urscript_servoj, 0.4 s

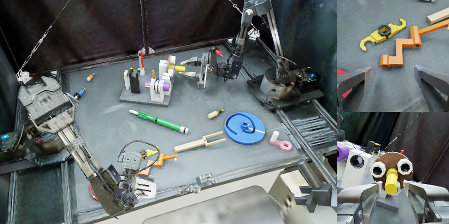R joints -29 26 63 -2 -89 -23, 185 -102 89, 43 90 0, 83 -40 39, 37. L joints -63 32 7 40 87 -143, -247 189 40, 69 -38 -62, -46 -89 3, 60. Camera -712 228 864, 64 -19 -74, -29 -96 0
servoj([-0.5008, 0.4531, 1.0936, -0.0394, -1.5601, -0.4005]) # right
rq_move(101) # right
servoj([-1.0964, 0.5608, 0.1268, 0.6983, 1.5134, -2.4902]) # left
rq_move(4) # left

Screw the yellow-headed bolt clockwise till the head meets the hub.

servoj([-0.4985, 0.4522, 1.0837, -0.0372, -1.5516, -0.4103]) # right
rq_move(105) # right
rq_move(2) # left
